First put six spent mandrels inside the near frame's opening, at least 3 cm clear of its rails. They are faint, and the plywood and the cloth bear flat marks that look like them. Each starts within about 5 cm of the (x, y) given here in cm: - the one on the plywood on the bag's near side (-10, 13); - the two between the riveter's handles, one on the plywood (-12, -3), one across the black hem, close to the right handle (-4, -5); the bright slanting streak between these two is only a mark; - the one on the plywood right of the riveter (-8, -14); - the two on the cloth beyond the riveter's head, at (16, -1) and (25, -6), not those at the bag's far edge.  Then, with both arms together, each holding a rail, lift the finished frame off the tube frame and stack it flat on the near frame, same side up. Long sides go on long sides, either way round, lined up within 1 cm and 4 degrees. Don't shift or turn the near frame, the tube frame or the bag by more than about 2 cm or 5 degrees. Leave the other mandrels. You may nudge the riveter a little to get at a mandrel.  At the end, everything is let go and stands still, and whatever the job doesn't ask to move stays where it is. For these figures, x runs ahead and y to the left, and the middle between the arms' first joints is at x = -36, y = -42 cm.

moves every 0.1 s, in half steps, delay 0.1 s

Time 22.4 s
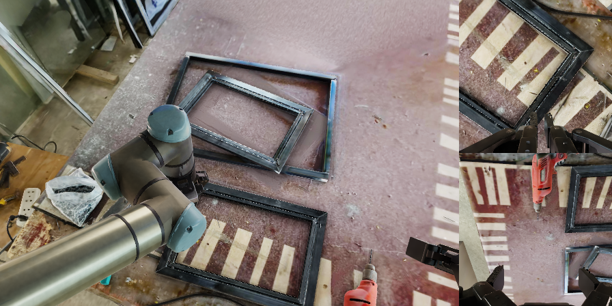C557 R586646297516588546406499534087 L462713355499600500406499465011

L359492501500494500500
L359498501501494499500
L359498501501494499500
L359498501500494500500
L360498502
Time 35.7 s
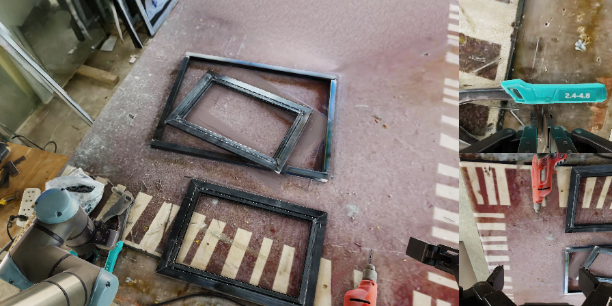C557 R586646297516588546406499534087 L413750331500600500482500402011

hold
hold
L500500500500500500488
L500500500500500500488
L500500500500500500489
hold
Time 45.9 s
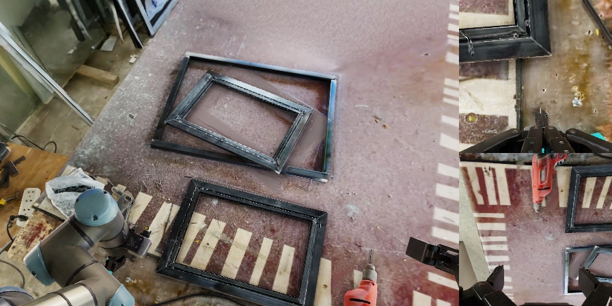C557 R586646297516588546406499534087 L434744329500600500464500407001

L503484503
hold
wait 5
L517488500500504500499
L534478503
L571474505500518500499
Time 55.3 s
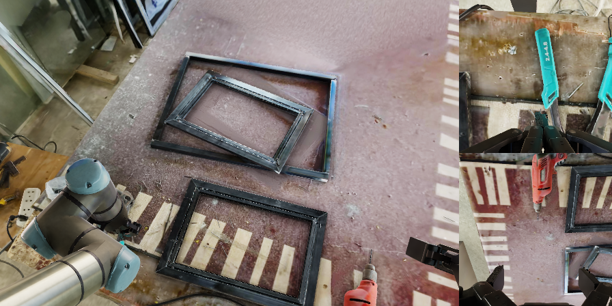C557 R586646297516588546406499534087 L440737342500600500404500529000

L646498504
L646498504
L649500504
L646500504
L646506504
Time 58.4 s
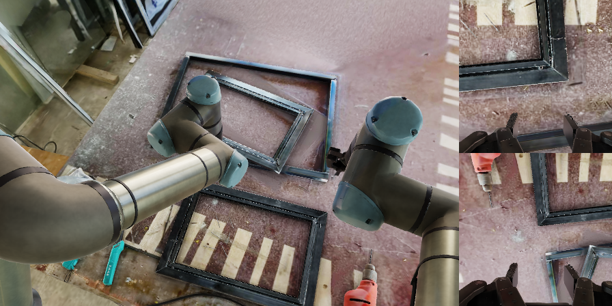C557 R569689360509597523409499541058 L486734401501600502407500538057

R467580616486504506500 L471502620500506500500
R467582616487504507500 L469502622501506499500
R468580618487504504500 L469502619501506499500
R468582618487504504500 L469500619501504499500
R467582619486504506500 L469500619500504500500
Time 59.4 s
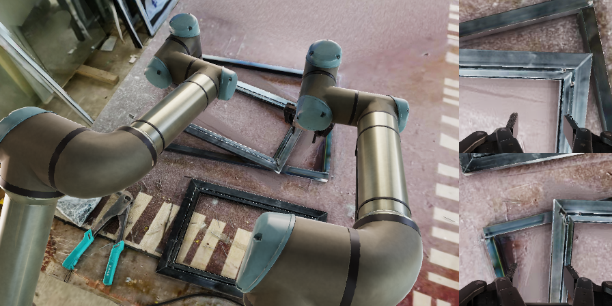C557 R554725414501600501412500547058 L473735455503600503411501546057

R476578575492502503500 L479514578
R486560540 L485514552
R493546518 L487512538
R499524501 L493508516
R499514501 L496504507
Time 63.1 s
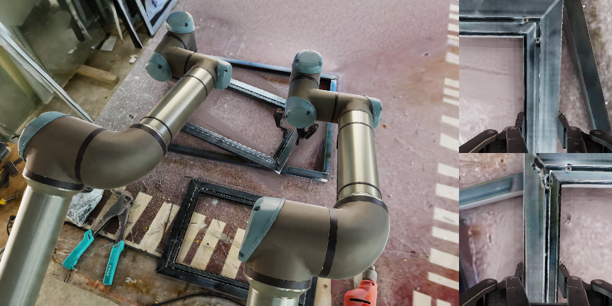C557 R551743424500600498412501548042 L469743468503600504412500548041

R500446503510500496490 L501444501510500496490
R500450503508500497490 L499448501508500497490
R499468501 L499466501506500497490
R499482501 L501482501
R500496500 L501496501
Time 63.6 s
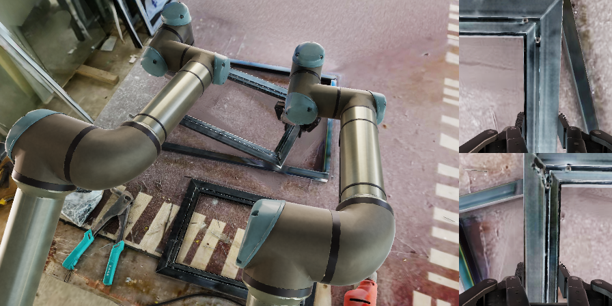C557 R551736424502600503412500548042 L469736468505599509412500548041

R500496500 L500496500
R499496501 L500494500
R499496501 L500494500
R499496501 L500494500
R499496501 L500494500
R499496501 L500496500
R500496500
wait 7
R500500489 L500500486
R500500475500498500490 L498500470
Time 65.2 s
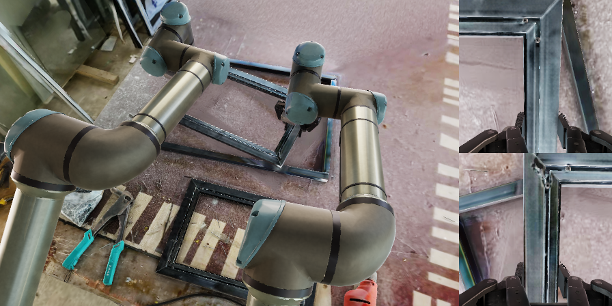C557 R551736423502600503412500548042 L469735468505599509412500548041

R503498452 L500498443500498500490
R507498439500496500490 L500498426500496500490
R507498417500494500490 L500498401500494500490
R507498405500492500490 L498498385501494501490
R507498391500492500490 L498496371501494501490
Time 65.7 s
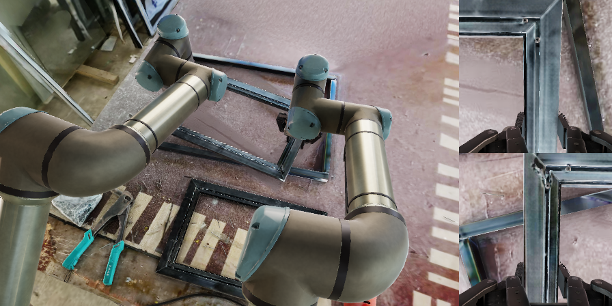C557 R552735405501600503410500544042 L468735446505599509410500544041

R508498390500494500490 L498496368501492501490
R508498387501494499490 L498498366500492500490
R508498387501494499490 L498498366500492500490
R507498388500492500490 L498498366500494500490
R509498388500492500490 L499496367500494500490
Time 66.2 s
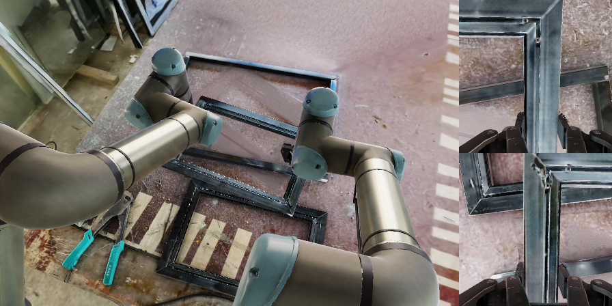C557 R553735382501600503408500540042 L468735418504599510408500539041

R507498388500492500490 L498498366500494500490
R508498387500494500490 L498498366500492500490
R508500387499494499490 L498498366500492500490
R509498388500494500490 L499498367500492500490
R507500388500492500490 L498498366500494500490
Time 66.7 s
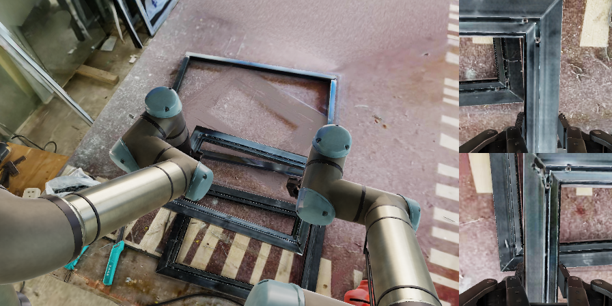C557 R555734355501600503406500534042 L467734387504599510406500534041

R508500387500492500490 L498498366500494500490
R507506394499492499490 L498504371501494501490
R508510398500494497490 L499510378501494501490
R505524418 L500524404501494501490
R505532435500498500490 L500532424
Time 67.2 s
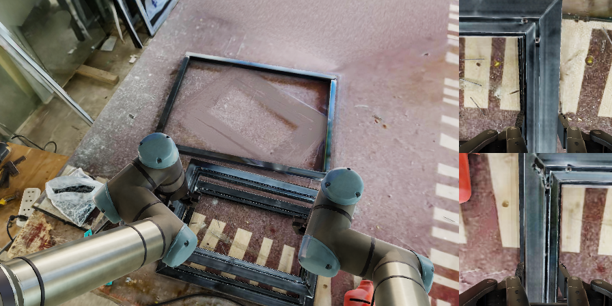C557 R556736331501600503404500529042 L467736358503599510404500529041

R504536462 L500536458
R503532477 L500532475
R501518493 L499520493
R501510496 L499510496
hold
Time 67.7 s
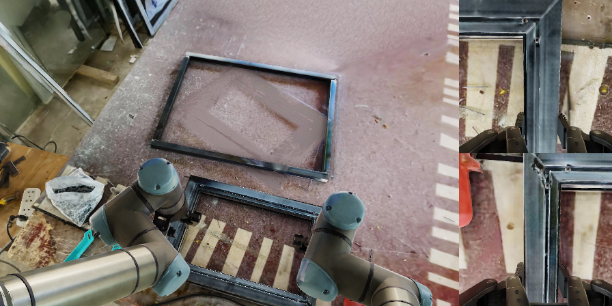C557 R556742326501600503404500528042 L467741352503599511404500528041

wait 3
R500508500 L499506501
R500512500 L497512503
R499516501 L499514504
R499514501 L497514503
R499512501 L496510501
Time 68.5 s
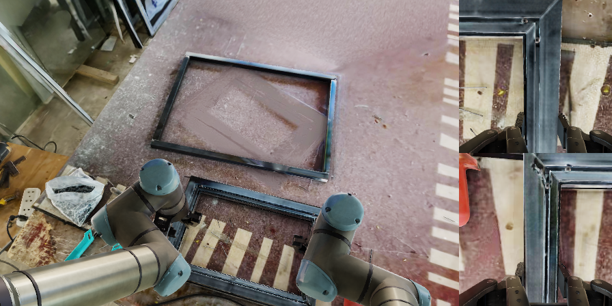C557 R556744326501600503404500529042 L467743352503599510404500528041

R500508500 L497508500
R499506499 L497506500
R500504497 L497508500
R500500500 L500500500
R500500500 L500500500
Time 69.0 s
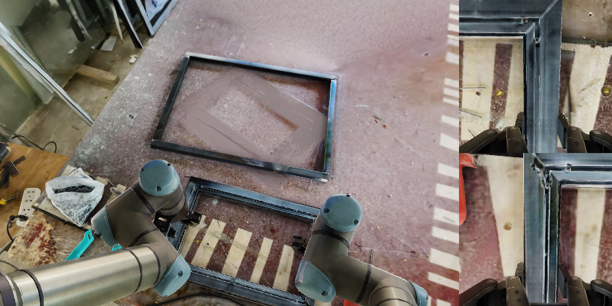C557 R556745326501600503404500529042 L467744352503599511404500528041

R497500500 L501498499
hold
hold
hold
hold
R497500500500500500520 L500500500500500500520
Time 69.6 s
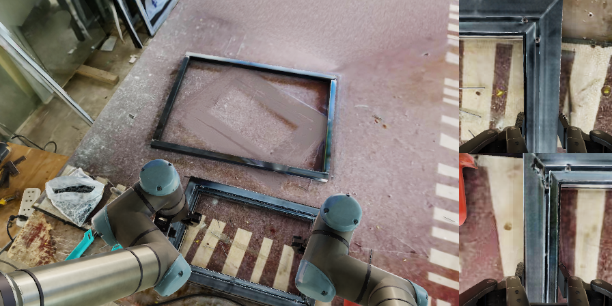C557 R556745326501600503404500529042 L467743352503599510404500528041

R497500500500500500520 L500500500500500500520
R499500501500500500520 L500500500500500500520
R500500500500500500514 L503500500500500500513
R500490500 L503490500
R500478500 L500478500
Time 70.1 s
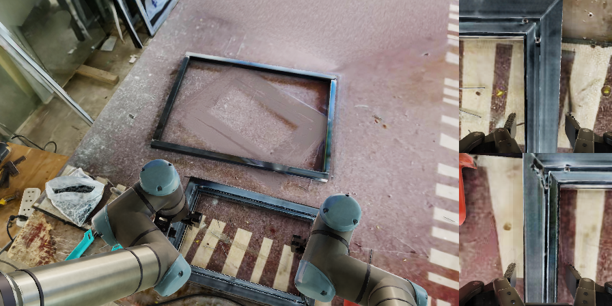C557 R555745326501600503404500529062 L467743352502599510404499528061

R500458500 L499458501
R501446499 L497446500
R508428489 L486428497
R515420479 L476420493
R524416465 L460416489
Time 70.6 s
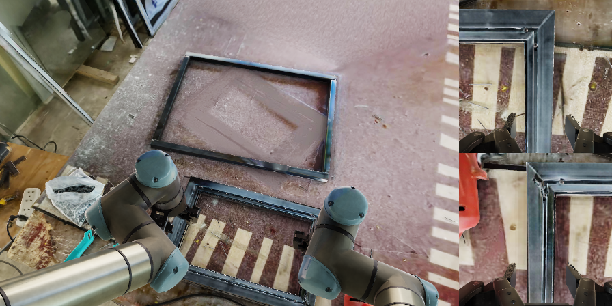C557 R557732324501600503404500529062 L464730351502599510404499528061

R527418456 L450420485
R529432453 L445432485
R528444457 L450442485
R522460466 L460460489
R515468470 L469466492
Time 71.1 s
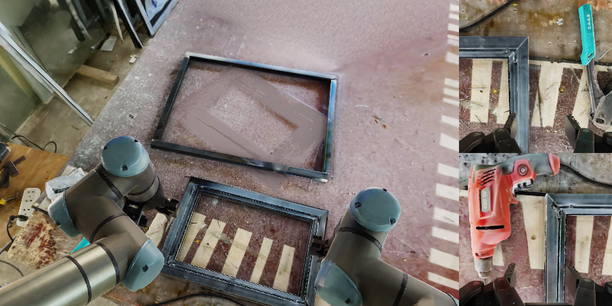C557 R563716314501600503404500529062 L453715348502599510404499528061

R507484484 L483482497
R504494493 L493490499
hold
hold
hold
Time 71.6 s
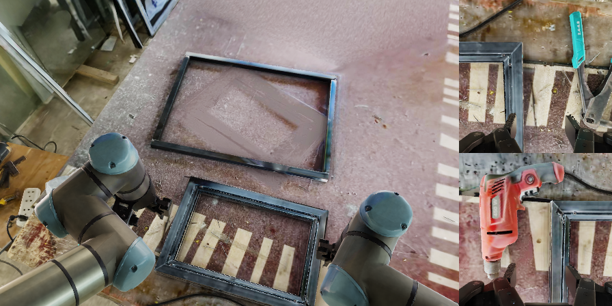C557 R564715313501600503404500529062 L451714347502599510404499528061

hold
hold
hold
hold
hold
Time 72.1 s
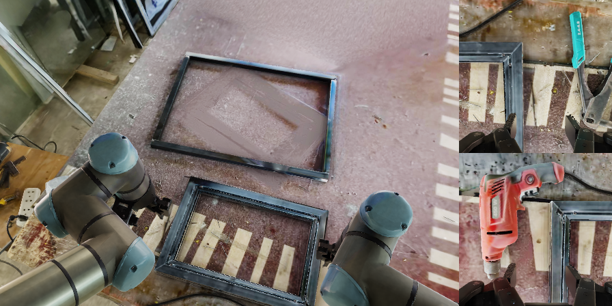C557 R564715313501600503404500529062 L451713347503599510404499528061

hold
hold
hold
hold
hold
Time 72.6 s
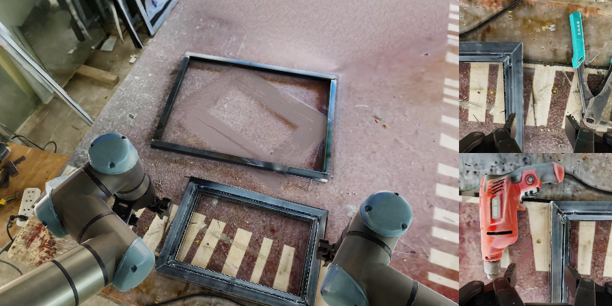C557 R564715313501600503404500529062 L451713347503599510404499528061

done
